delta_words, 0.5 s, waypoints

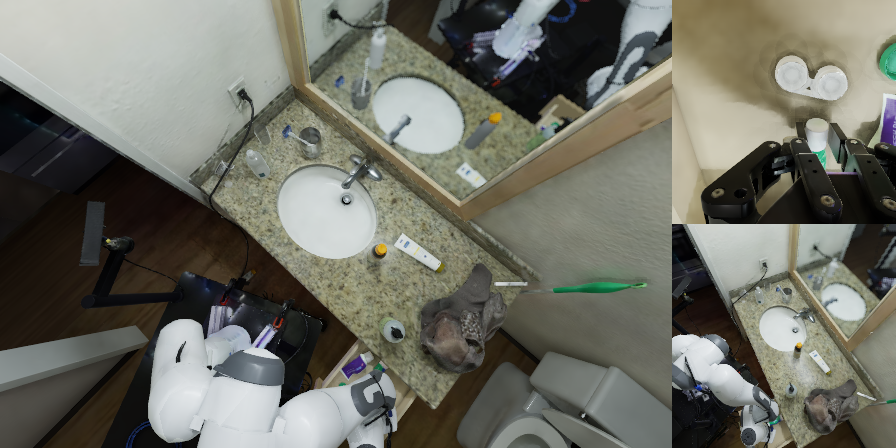R 115 1096 -360, 12 98 13, -74 0 67, 28. Camera 1001, 0 97 23, 100 0 0

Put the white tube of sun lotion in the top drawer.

R right 51 up 109 away 24 tipnear 1 ccw 3 tipleft 1 open 12
